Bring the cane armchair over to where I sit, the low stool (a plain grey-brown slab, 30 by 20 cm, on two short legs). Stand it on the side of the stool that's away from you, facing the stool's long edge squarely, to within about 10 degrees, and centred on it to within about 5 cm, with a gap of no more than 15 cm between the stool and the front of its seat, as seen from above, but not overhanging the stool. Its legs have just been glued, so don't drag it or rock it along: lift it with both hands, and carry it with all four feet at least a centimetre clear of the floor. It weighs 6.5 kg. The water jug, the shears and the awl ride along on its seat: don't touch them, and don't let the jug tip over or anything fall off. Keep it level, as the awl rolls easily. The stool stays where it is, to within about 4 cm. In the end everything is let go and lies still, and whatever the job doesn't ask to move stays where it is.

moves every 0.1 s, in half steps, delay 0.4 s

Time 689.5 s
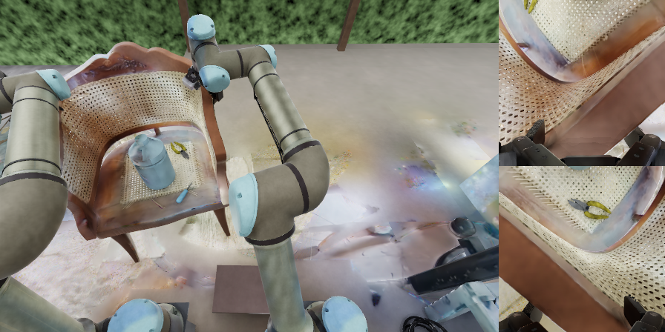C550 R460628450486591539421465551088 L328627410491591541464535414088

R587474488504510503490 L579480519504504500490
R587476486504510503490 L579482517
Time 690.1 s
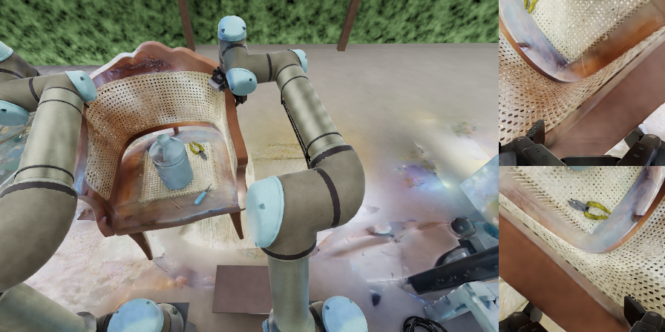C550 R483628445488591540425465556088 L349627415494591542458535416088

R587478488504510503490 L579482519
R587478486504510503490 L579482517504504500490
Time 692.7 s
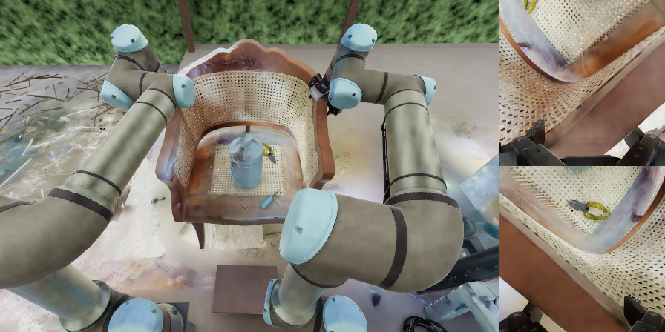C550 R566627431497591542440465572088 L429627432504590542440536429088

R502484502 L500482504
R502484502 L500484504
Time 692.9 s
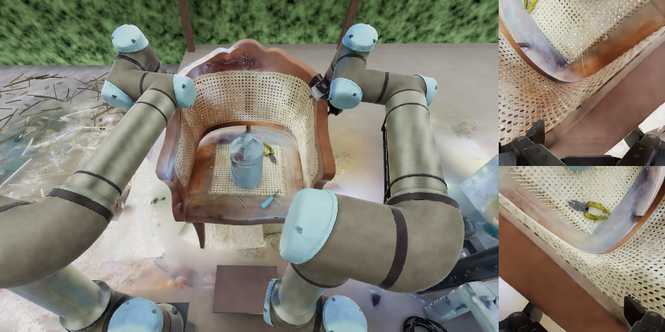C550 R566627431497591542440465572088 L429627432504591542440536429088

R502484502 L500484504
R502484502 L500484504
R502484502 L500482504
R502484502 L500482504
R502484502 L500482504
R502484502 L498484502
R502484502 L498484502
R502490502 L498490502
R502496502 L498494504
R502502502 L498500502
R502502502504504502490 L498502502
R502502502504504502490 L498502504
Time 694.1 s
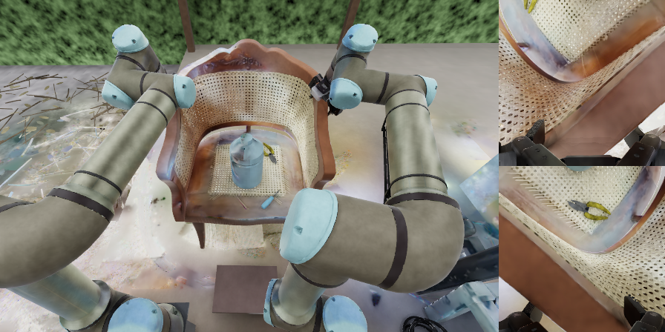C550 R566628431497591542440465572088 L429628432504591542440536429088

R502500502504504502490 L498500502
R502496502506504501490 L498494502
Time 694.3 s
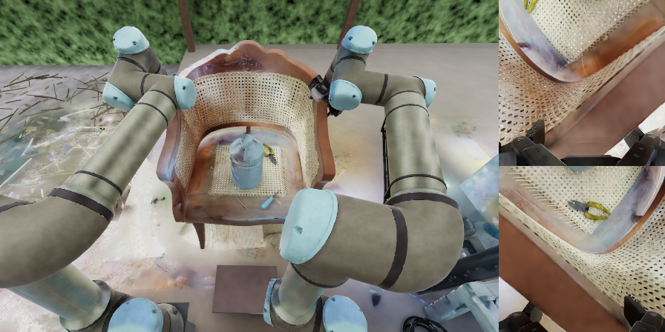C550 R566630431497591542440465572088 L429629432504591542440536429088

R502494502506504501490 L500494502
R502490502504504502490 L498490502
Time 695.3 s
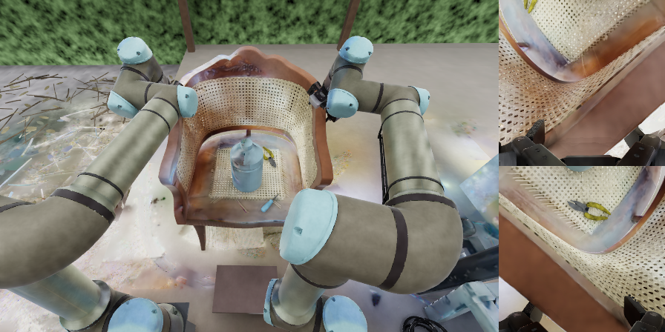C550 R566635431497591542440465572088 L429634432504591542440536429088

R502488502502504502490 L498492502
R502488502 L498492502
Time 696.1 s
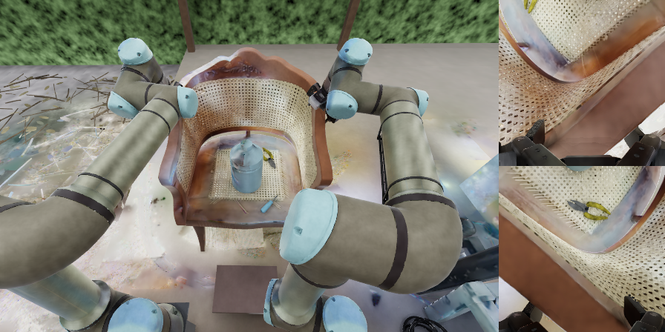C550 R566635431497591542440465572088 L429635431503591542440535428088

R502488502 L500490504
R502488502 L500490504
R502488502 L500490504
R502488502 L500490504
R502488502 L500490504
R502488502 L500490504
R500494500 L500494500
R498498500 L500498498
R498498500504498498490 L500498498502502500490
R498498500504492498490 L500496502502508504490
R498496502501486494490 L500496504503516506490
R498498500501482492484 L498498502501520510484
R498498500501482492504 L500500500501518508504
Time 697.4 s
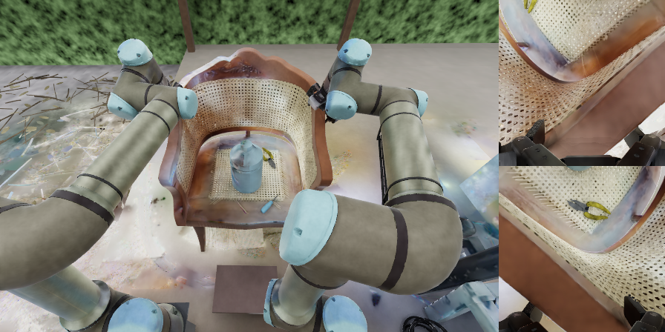C550 R566635430498591542440465572088 L429635431504591542440536428088

R498500500501484494507 L500500500501516508507
R498496498501482492510 L500498498501518508510
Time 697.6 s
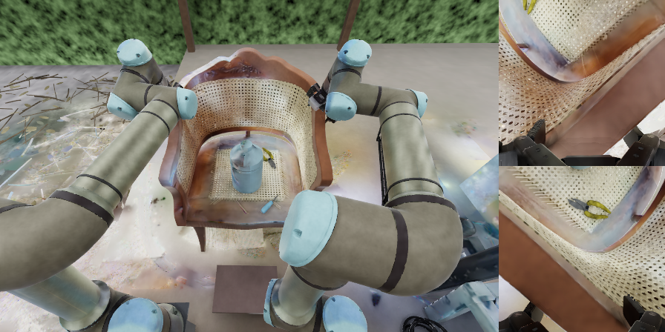C550 R566635431497590543435466568082 L429635431504590543435535432082

R500492496501478490500 L500492496501524512500
R500470486501472488500 L498472486502528514500
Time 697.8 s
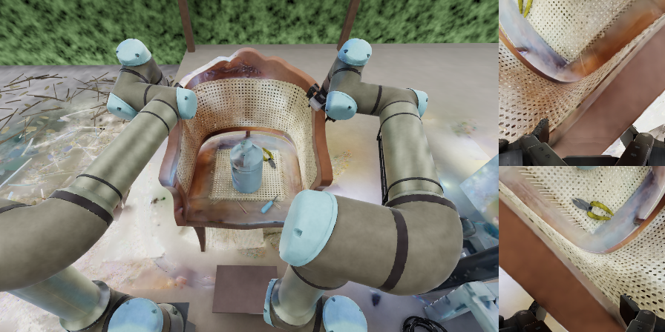C550 R566635431497590543430468564082 L429635431504590543431533436081

R501452478501470488500 L498452480502528514500
R502430470501476488500 L496432470501524512500
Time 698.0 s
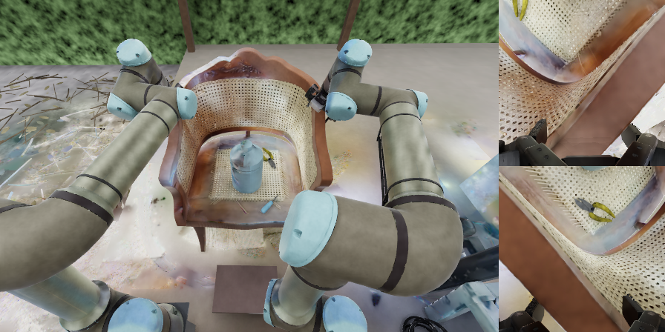C550 R566635431497590543426469560087 L429635431504590543426531440087

R502424466503482490500 L496424466501520510500
R502424466501490494500 L496426466501512506500
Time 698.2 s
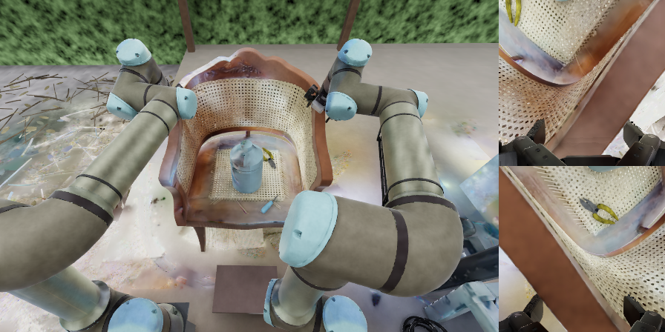C550 R566634430497590542421471555087 L429634430504590543421529445087

R504432467502492496500 L496432468500508504500
R503452477 L497454478
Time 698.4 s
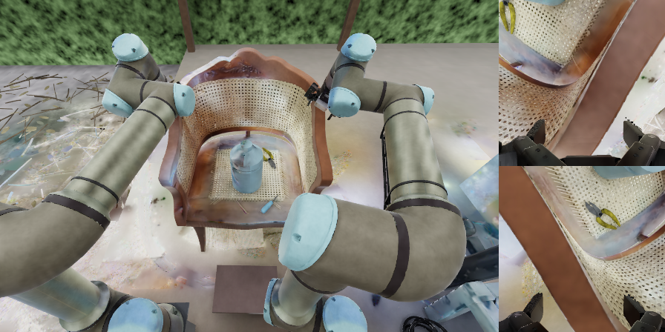C550 R566629427497591542416475547087 L428628428504590543416526452087

R502466484 L498468486
R499484494 L499486494
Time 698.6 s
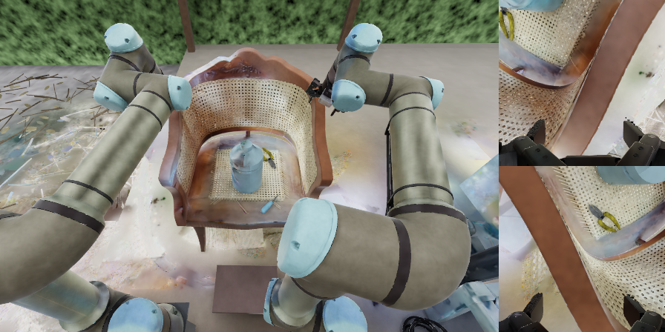C550 R566622424497590543413477544087 L428621425504590543413524456087

R500490496 L500492498
hold
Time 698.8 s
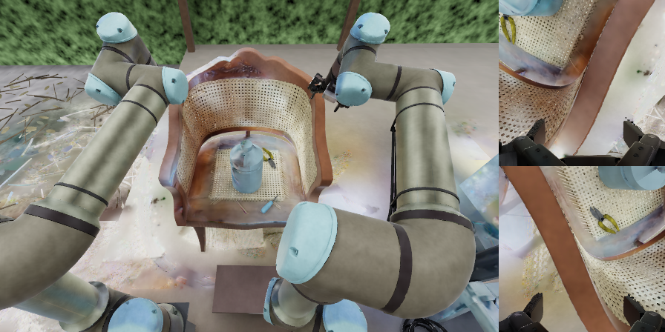C550 R566617422497590543412477543087 L428616422504590543413524457087

hold
hold
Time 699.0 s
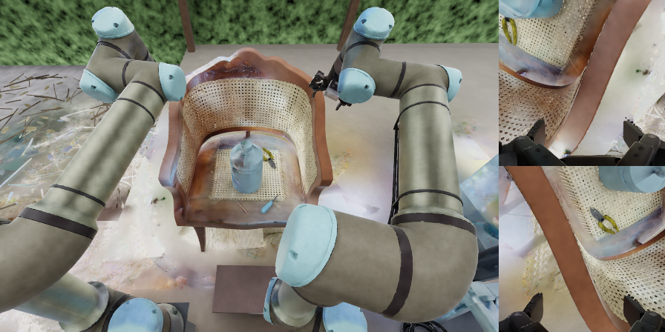C550 R566615421497590543412477543087 L428615422504590542413524457087

hold
hold
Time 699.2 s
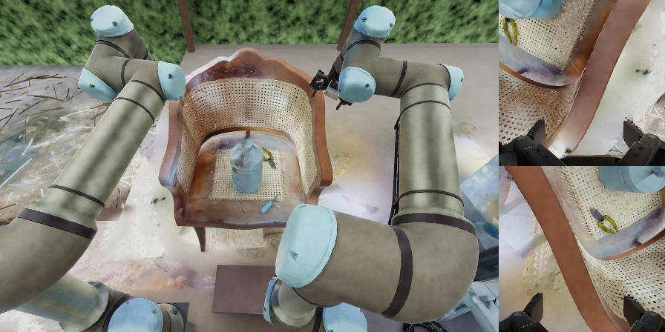C550 R566615421497590543412477543087 L428615422504590543413524458087

hold
hold
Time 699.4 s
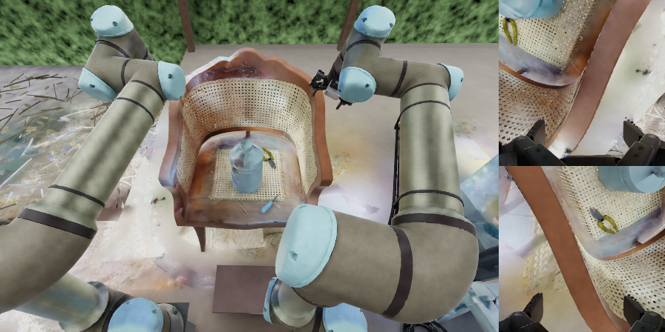C550 R566615421497590543412477543087 L428614422504590543413524458087

hold
hold
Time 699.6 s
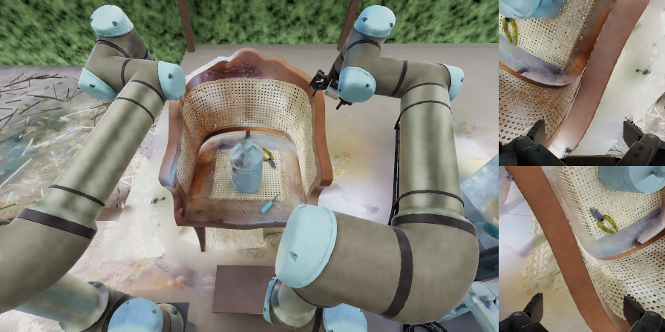C550 R566615421497590543412477543087 L428614422504590543413524458087

hold
hold
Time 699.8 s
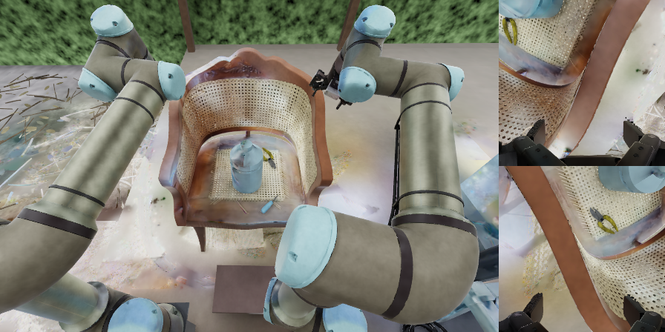C550 R566615421497590543412477543087 L428614422504590543413524458087

hold
hold
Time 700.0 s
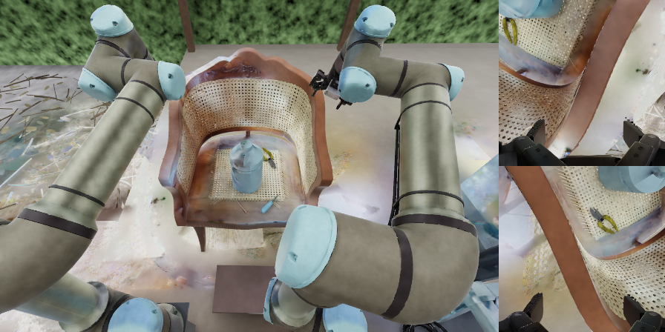C550 R566615421497590543412477543087 L428614422504590543413524458087

hold
hold
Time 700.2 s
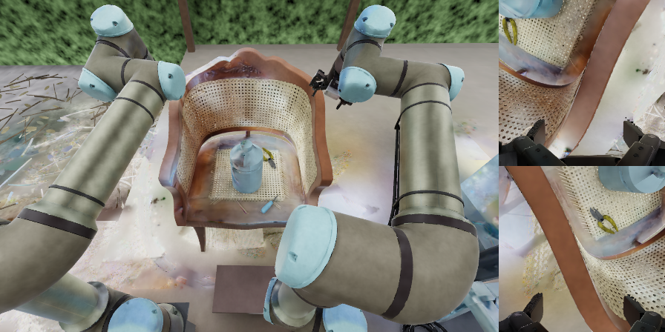C550 R566615421497590543412477543087 L428614422504590543413524458087

done
